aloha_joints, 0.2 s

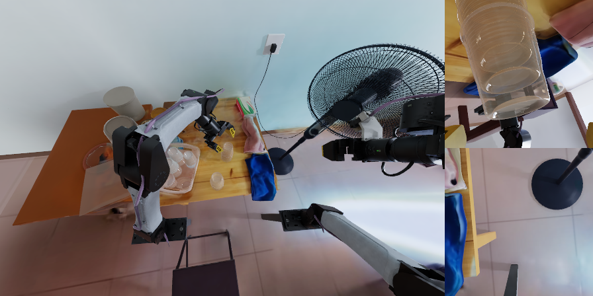R joints -14 60 78 -81 -6 -13, 209 -344 276, 45 0 -89, 0 -100 1, 94. L joints -27 123 108 -73 41 -72, 327 21 152, -27 -60 -75, 73 -64 25, 73. Camera 46 73 638, 46 -6 -89, -6 -100 3
[-0.470, 2.138, 1.876, -1.269, 0.718, -1.252, 0.78, -0.246, 1.053, 1.353, -1.416, -0.107, -0.222, 1.00]

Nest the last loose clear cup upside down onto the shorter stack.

[-0.362, 1.836, 1.679, -1.289, 0.601, -0.957, 0.78, -0.246, 1.053, 1.353, -1.416, -0.107, -0.222, 1.00]
